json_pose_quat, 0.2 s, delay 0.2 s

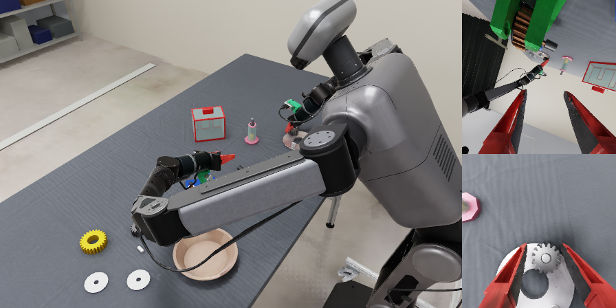R 330 -390 34, 48 -14 -86, -27 -96 1, 55. L 379 48 164, -20 -93 -32, 95 -10 -30, 55. Camera -140 808 906, 42 -66 -63, -84 -54 0
{"right": {"position": [0.330, -0.390, 0.034], "rotation": [0.038, 0.957, -0.129, 0.258], "gripper": 0.055}, "left": {"position": [0.379, 0.048, 0.164], "rotation": [0.290, 0.541, 0.605, -0.507], "gripper": 0.055}}

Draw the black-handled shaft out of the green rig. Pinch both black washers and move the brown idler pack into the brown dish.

{"right": {"position": [0.325, -0.390, 0.049], "rotation": [0.037, 0.958, -0.134, 0.251], "gripper": 0.056}, "left": {"rotation": [0.291, 0.541, 0.604, -0.507], "gripper": 0.056}}
